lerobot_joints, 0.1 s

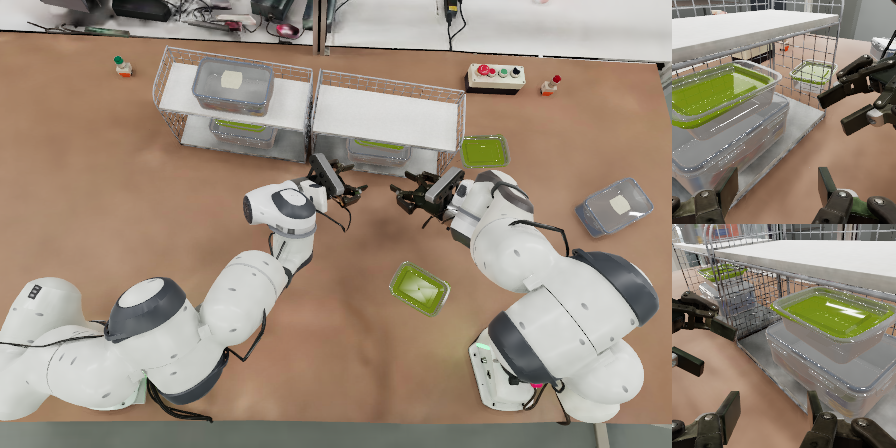R joints 99 25 -68 -154 154 122 -144, 459 -235 109, 62 66 -42, 71 -70 -6, 59. L joints 78 -57 -128 -104 -157 144 120, 468 -115 104, 44 -80 -42, -87 -50 5, 70. Camera -2 0 1176, 29 -5 -95, 1 -100 5
{"right_j1.pos": 99.4, "right_j2.pos": 25.2, "right_j3.pos": -68.1, "right_j4.pos": -154.0, "right_j5.pos": 154.0, "right_j6.pos": 122.5, "right_j7.pos": -143.8, "right_grip.pos": 67, "left_j1.pos": 77.6, "left_j2.pos": -57.2, "left_j3.pos": -128.4, "left_j4.pos": -104.4, "left_j5.pos": -157.3, "left_j6.pos": 143.6, "left_j7.pos": 119.6, "left_grip.pos": 80}

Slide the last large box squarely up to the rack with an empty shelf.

{"right_j1.pos": 100.8, "right_j2.pos": 23.8, "right_j3.pos": -69.8, "right_j4.pos": -155.3, "right_j5.pos": 153.0, "right_j6.pos": 122.5, "right_j7.pos": -144.9, "right_grip.pos": 68, "left_j1.pos": 76.5, "left_j2.pos": -56.5, "left_j3.pos": -128.0, "left_j4.pos": -105.9, "left_j5.pos": -157.3, "left_j6.pos": 143.0, "left_j7.pos": 119.7, "left_grip.pos": 80}
